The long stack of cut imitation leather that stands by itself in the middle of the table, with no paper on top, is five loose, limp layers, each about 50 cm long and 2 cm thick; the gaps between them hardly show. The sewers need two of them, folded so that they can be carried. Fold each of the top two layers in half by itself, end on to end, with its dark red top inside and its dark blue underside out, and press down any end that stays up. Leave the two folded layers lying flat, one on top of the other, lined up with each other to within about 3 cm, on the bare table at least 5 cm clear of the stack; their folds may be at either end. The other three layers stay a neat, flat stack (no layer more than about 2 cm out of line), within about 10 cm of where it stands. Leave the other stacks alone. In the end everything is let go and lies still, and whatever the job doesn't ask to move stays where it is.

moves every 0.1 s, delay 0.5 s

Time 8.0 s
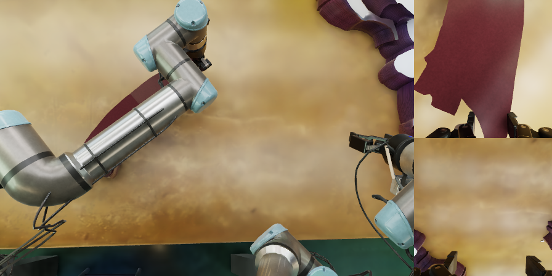C574 R633707305498588548400498500087 L531765376514598512435500576044

L462404468506500492490
L463404468507500492490
L463404468507500491490
L463404468508500491490
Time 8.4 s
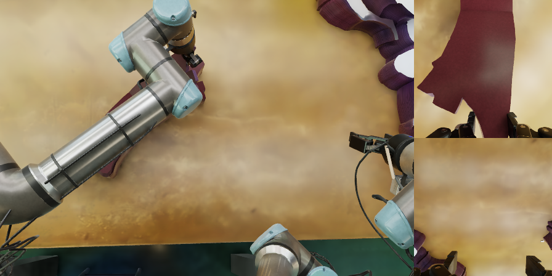C574 R633707305498588548400498500087 L522743369518597516435500576043

L464404469508500490490
L464404469509500490490
L466404471509500489490
L467404472509500489490
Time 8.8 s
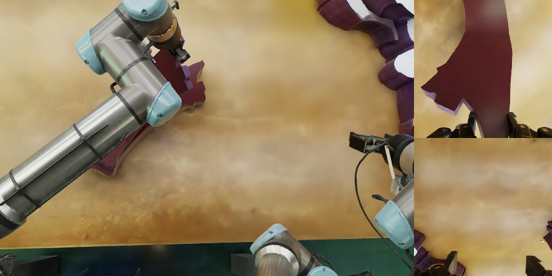C574 R633707305498588548400498500087 L514721362524595521435500576042

L473404472509499489490
L479405472509499489490
L501421463508495490490
L521438454507492492490
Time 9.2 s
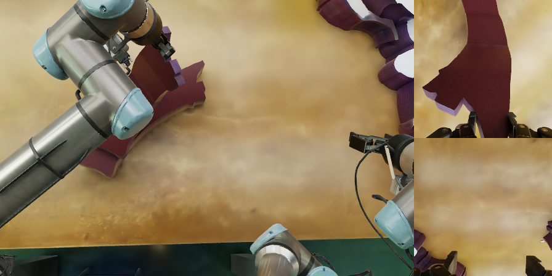C574 R633707305498588548400498500087 L505698354531591527435500576042

L541460446504489494490
L555477441503486496490
L563490439502485497490
L567498439501485497490
